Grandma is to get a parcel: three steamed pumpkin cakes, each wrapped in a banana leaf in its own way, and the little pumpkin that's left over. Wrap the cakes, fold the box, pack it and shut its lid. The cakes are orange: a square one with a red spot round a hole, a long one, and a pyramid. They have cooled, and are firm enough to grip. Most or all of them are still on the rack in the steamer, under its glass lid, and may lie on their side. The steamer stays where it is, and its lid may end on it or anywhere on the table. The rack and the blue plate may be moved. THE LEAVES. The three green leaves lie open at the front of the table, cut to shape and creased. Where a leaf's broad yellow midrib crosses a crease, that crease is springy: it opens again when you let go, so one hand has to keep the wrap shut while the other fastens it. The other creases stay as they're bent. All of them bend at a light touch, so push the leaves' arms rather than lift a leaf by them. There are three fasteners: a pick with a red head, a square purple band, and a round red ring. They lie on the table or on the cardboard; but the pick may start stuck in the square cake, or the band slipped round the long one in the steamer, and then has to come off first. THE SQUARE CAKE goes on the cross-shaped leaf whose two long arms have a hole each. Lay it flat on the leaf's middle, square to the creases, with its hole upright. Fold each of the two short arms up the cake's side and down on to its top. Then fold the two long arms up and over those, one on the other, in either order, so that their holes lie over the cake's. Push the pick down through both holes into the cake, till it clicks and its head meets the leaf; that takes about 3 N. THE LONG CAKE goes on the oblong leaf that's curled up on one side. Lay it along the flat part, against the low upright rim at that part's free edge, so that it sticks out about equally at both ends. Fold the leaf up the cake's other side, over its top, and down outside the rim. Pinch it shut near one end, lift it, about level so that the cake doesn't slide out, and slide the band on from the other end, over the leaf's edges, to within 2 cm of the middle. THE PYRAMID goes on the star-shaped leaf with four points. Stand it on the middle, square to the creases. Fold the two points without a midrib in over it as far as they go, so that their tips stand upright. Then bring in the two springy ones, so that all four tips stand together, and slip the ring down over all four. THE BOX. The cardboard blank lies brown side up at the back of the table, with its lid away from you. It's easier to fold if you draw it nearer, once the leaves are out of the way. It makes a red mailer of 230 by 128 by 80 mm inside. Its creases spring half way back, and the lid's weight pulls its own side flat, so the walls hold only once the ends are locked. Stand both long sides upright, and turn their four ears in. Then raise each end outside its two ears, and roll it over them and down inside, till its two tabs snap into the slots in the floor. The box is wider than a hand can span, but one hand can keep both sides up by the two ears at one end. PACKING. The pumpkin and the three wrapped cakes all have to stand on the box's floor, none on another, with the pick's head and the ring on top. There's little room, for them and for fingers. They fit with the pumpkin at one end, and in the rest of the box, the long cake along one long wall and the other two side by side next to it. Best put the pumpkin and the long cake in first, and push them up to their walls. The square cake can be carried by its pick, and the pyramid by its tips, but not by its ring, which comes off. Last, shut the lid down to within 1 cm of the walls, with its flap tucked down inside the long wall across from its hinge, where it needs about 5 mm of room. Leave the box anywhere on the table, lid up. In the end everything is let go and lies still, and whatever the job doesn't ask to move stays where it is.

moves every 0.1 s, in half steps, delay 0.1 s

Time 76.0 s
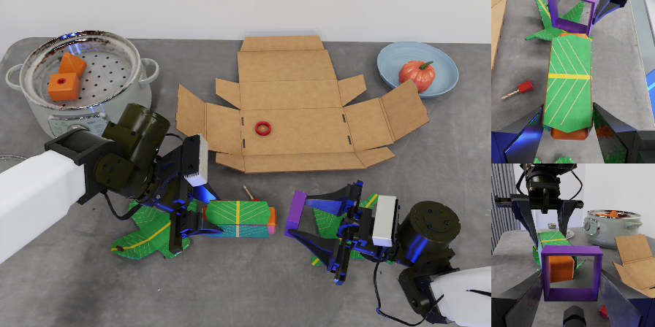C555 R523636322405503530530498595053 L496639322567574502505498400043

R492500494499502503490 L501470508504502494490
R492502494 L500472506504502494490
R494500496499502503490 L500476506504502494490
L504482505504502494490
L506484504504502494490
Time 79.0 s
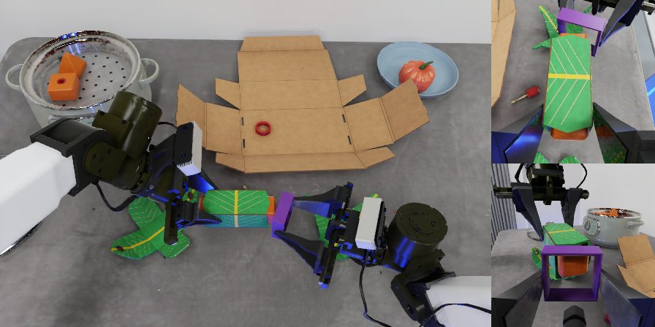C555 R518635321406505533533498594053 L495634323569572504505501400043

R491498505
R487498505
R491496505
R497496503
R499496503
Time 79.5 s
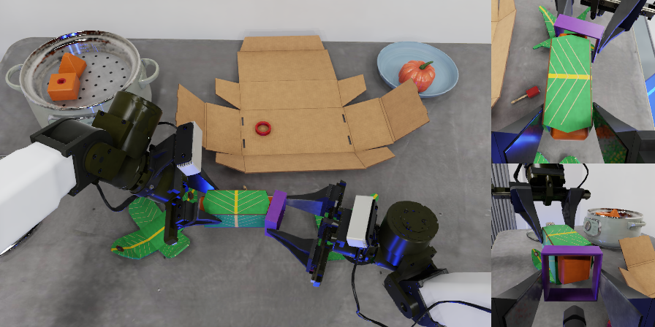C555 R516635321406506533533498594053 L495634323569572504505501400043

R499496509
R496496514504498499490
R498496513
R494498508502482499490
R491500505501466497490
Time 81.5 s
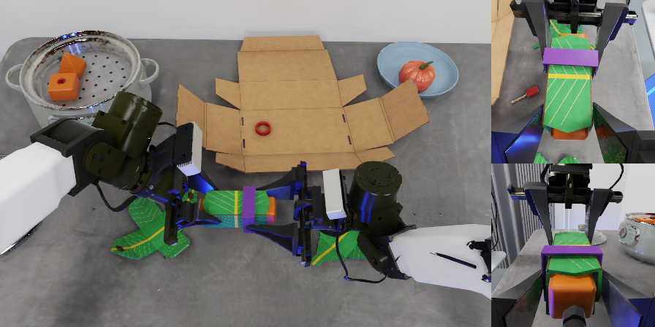C555 R505635323400506503503498600053 L495634323569572503505500400043

R485498501
R484498502
R484498502
R485498501
R492498501
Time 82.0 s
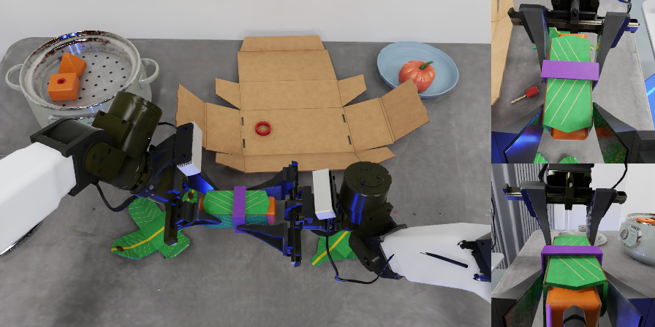C555 R502635323400506503503498600053 L495634323569572503505500400043

R496498499
R498498501500498500532
R498498501500498500532
R498498501500498500526
R497500499500498500508
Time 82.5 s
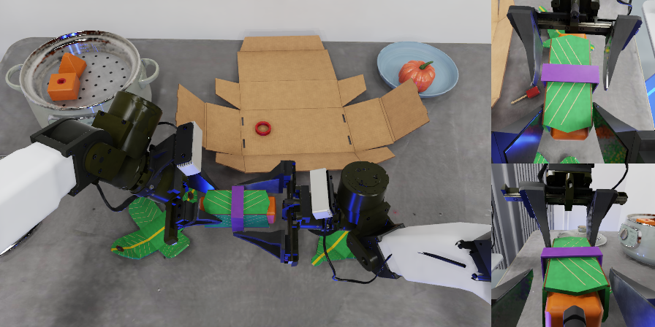C555 R501635323400506504503498600082 L495634323569572504505501400043

hold
hold
hold
hold
hold
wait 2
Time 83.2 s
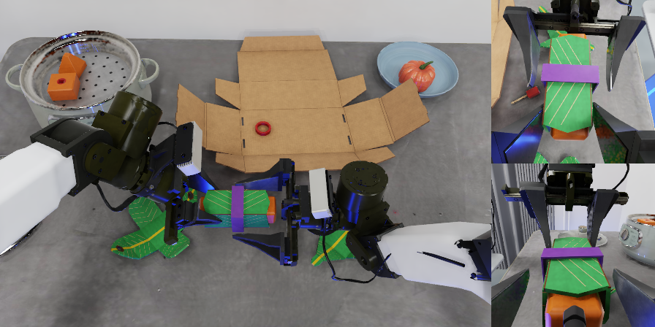C555 R501635323400506503503498600084 L495634323569572504505501400043

hold
R532498500
R561496498
R577494496
R547494494
R546496499508500497492
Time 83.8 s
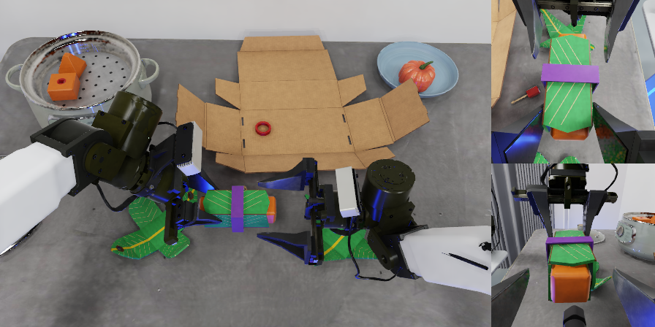C555 R512634323400506503503499600084 L495634323569572504505501400043

R560496507513502495492
R541498513519504493474 L502528489
R509502514523504492478 L507556477
R496500518525506491488 L509570471501500502490
R496500514519506493500 L510542486
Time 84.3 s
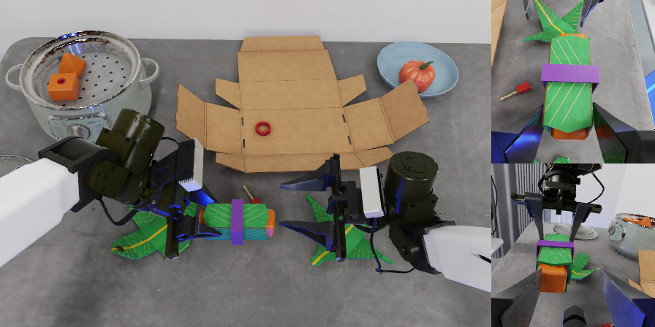C555 R518634325401510506505487599056 L495641319568573502504499400043

R495500515519506493484 L511538490
R492500520523506492485 L511550483504500499490
R491498524526506491492 L510568475
R495500517519506493500 L508544487
R493502517520506491500 L508536493503500501490
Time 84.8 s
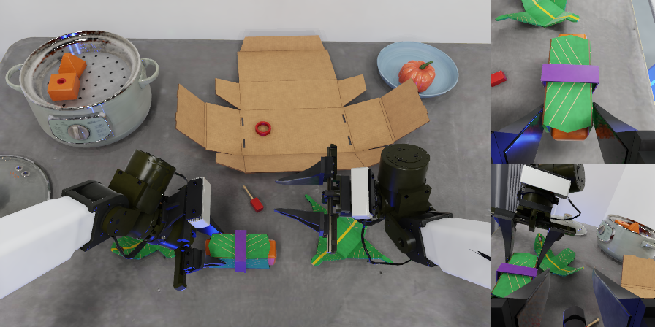C555 R517634329402514511507471595041 L497655314567574502504499400043

R492502520523504488500 L509538495
R492502520523504488500 L507544489
R492504520527504486500 L505536496
R493504522531506485500 L505526502
R494504519525504487500 L504518505
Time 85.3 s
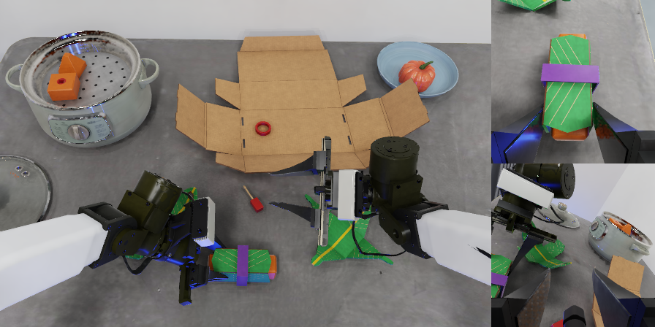C555 R515635334403520516505454589041 L498663312567575502504500400043

R495504517523502486500 L503510503
R495504517524502485500 L503504501
R495506515522502484500
R495506515522502484500 L502502499500498500517
R495506515524500483500 L502502499500500500517
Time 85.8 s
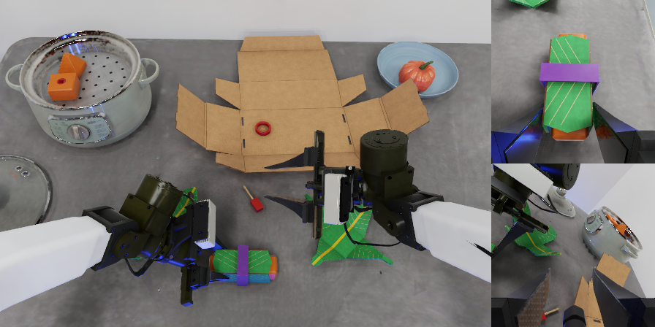C555 R513636337406528522500438579041 L498665312567574503504501400043

R495504515524500485500 L500502500502500499514
R497504510516500490500 L497506497
R500504506507502495500 L497508497
R501502504 L497508497
L497508497
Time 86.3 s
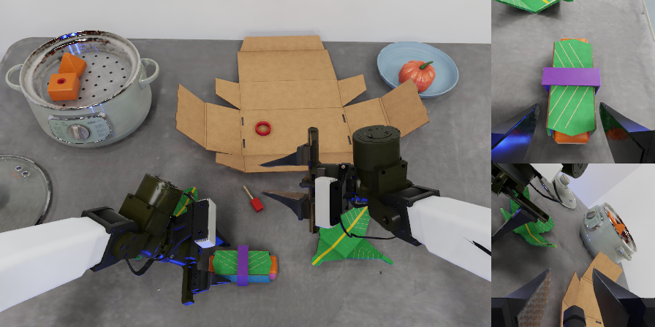C555 R512637339409532525494429570041 L498664312568573504504502400058

L497508497
L497508497
L497508497
L497508497
L497508497
L497508497
L497508497
L497508497
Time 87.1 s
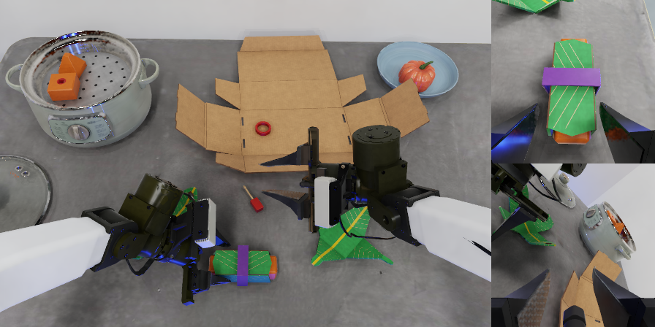C555 R512637340409532526495429570041 L498664312568573504504502400058

L497506499
L497504499
hold
hold
hold
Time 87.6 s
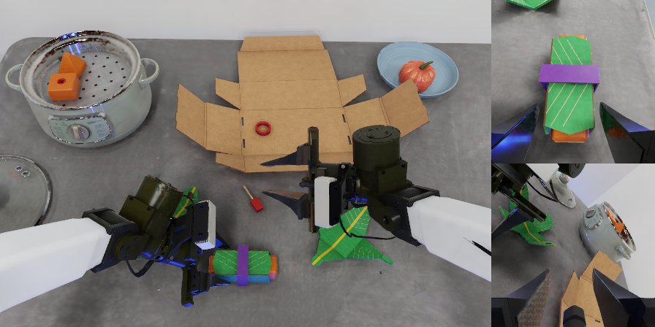C555 R512637340409532526495429570041 L498665312567574504504501400058

hold
R499504503509498490500 L485474501
R498508507519496483500 L470446500
R498508507519496483500 L468442499
R499508509521496482492 L463452504496492501500
R497510510524494479492 L454456514494484502500
R496508508523496481500 L458462519496484501500
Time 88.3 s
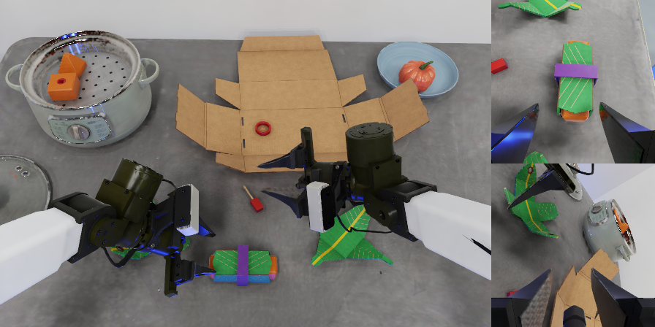C555 R512638341412539528484421560036 L491654314567574507509502400058

R498512507521494480500 L456466526496478501500
R498510507522492479500 L451468534496472501500
R500510506521492480500 L451470536498472501500
R499510504519492481500 L451470536498472501500
R499512504520492478500 L447468537496470501500
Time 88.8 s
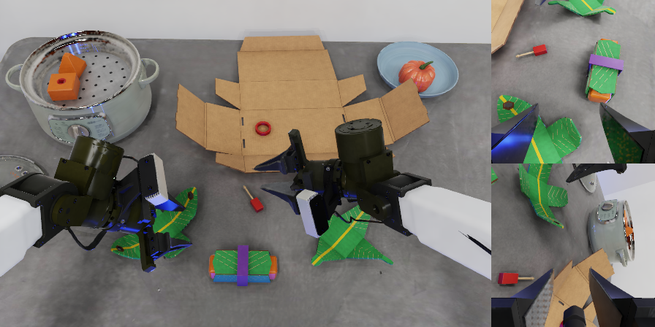C555 R511640343417547531468416544034 L481646322564574519527502404058

R499510504519492481500 L451470536496472501500
R501510504518490479500 L449470537496472501500
R503510503520490478500 L446468538496470501500
R503510501518490479500 L451470536498472501500
R503510501518490479500 L451472536496470501500
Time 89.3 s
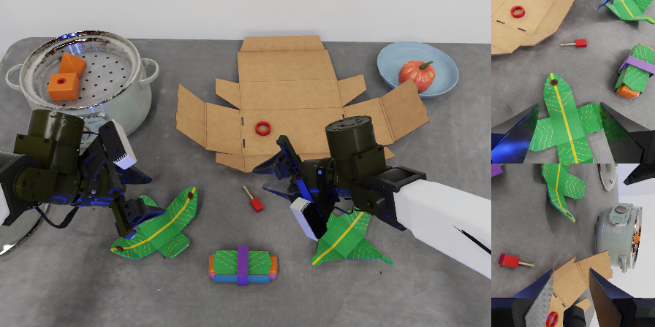C555 R511643343424556533451417527034 L468637332556575534550501414058

R503506503519488476500 L447472542496468501500
R503506501516488480500 L450476539498470501500
R503508501516486480500 L451480541496470501500
R504510499517486477500 L448480546496468501500
R504508499515488478500 L451482542498472501500
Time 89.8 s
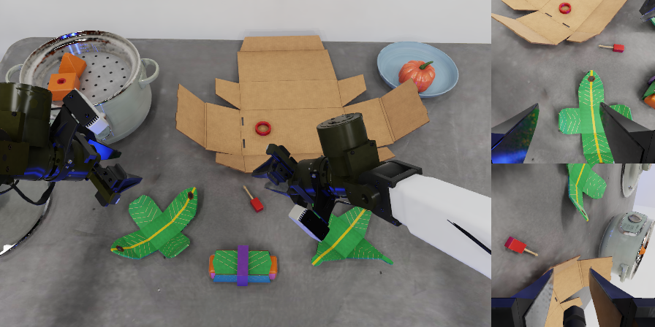C555 R512644344430562534437423511034 L457632341547576544568501426058

R504508499515486478500 L451486542498470501500
R506506500517484477500 L448488550499468498500
R506508498514486478500 L454490544499472498500
R506508498514486478500 L453490548502470499500
R508506497515484476500 L451490555502468499500
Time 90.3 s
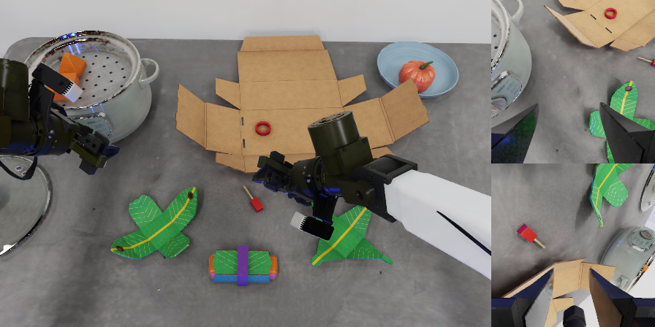C555 R512645344437569535425435495034 L446629352536577553582500443058

R508506497512484479500 L454492550502470499500
R508506497512484479500 L454496550502470499505
R507508495513482476500 L450498558502468499505
R505506496514484478500 L453498553504470499500
R507506495511484477500 L451498553502470499500
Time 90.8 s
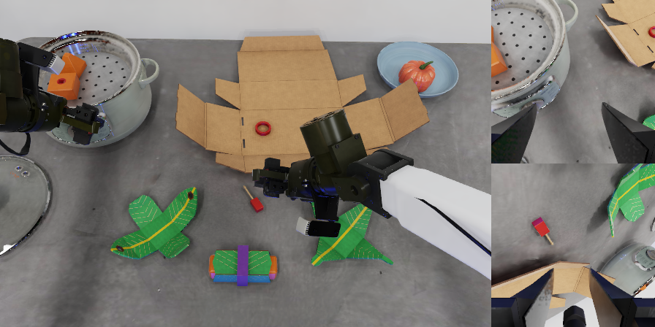C555 R514646343445575536417449478034 L436629364523577560593500464063

R509504497513482476500 L448496558502466499500
R509504497510484480500 L453500553503470501500
R511504494509482478500 L452502551502470499500
R511502494510480475500 L448498558504466499500
R509504495509482478500 L450500551504470499500
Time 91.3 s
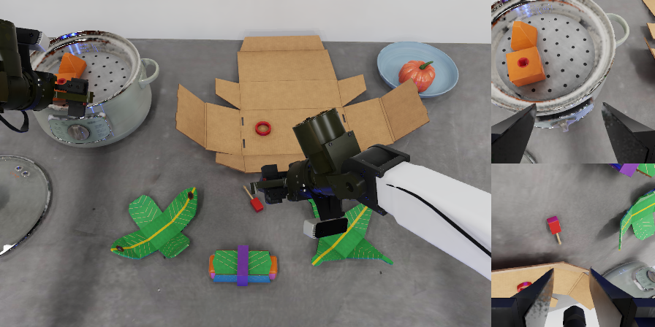C555 R515646342453580536414466462034 L425629377509576564599500486063

R509506495509482478500 L450502551502470499505
R509506495509480478500 L449500554502468499505
R509506497509482478500 L453502548500468500500
R506522500505488485500 L470504523500480500500
R501532502503494490500 L486504507500492500500
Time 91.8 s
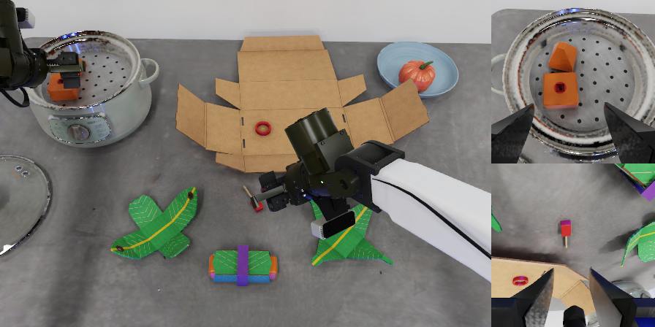C555 R516647341461584537416483449034 L416629389494575566600500508068

R499536503 L492502503
R499530503 L492500503
R501524502 L494502502
R501520502 L494502502
R501518502 L494500502
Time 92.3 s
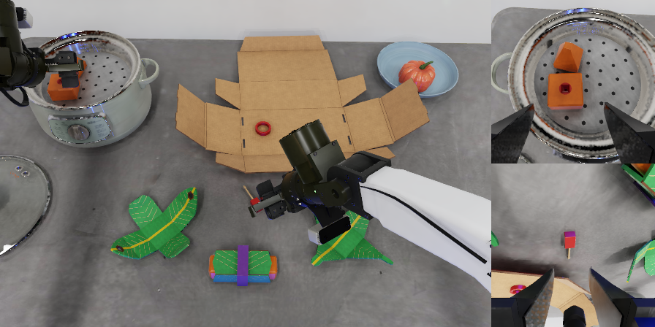C555 R516653342462585537416486447034 L415629389493575566599500510068

R501518502 L495500504
R501520502 L495500504
R503518501 L495500504
R503510501 L496500501
R502506499 L496502501
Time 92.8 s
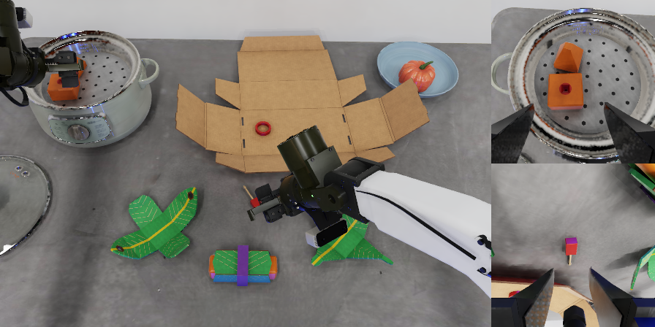C555 R516657342462585537416486447034 L415629389493575566599500510068

R502504499 L496502501
R504504499 L497500503
R504504499 L497500503
R504504499 L497500503
R504504499 L497500503
R504504499 L497500503
R502504499 L497500503
R502504499 L496498501
R504504499
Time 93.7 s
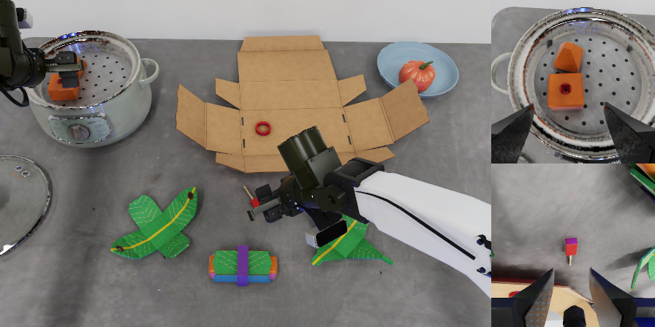C555 R516657342462585537416486447034 L414629389493575566599500510068

R504504499
R502504499
R502504499
R504504499
R504504499
R502504499
R502504499
R502504499
R504504499
R502504499
R502502499
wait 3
R495518504503500490500 L496528514496498499500
R486532509508502487500 L494550525494498500500
R485534512510504486500 L493562523492498501500
R488522513509504490500 L496548518
R491520512506504492494 L496528520
R491518512504504494494 L496522520
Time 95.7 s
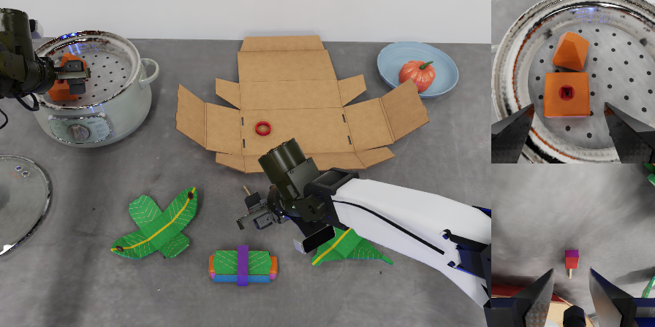C555 R513664343471586541415497447031 L413639394492577563599500512068

R491516512503504497500 L498522518
R493512509 L498520513
R494508508504502499500 L500516511
R494508508 L500508506
R494510508 L499506503
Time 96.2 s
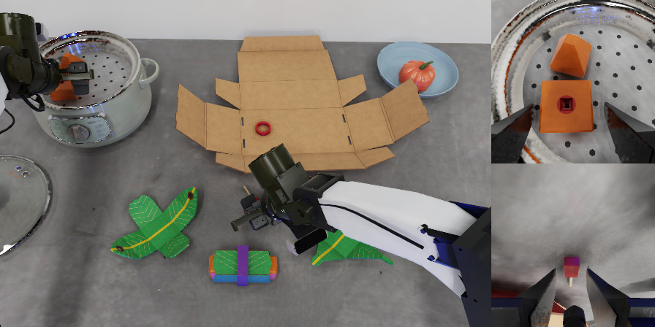C555 R512667345474586543415500448028 L413643397492577563599500512068

R494512508
R494510508 L500504500
R496504508 L500504500
R498500505 L500504500
R499498504500502500472 L499506498497500499460
